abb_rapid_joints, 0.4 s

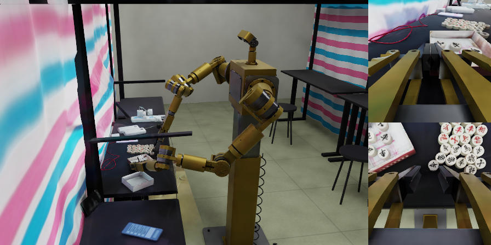R joints -26 102 42 -56 18 98 61, 497 -13 54, 41 1 -91, -1 -100 -1, 34. L joints 49 81 -85 -57 -66 57 63, 628 147 25, 41 -83 -38, -89 -45 1, 1. Camera 517 1775 860, -10 -93 -34, -99 11 0
T_ROB_R: MoveAbsJ [-26.1,102.3,41.6,-56.1,17.5,98.0,60.7], vmax, fine, tool0;
T_ROB_R: g_MoveTo 33.8;
T_ROB_L: MoveAbsJ [48.5,80.8,-84.9,-56.7,-65.6,57.3,62.6], vmax, fine, tool0;
T_ROB_L: g_MoveTo 1.1;

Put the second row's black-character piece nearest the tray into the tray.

T_ROB_R: MoveAbsJ [-27.3,102.1,40.9,-55.5,16.6,97.2,62.1], vmax, fine, tool0;
T_ROB_R: g_MoveTo 35.5;
T_ROB_L: g_MoveTo 0.0;
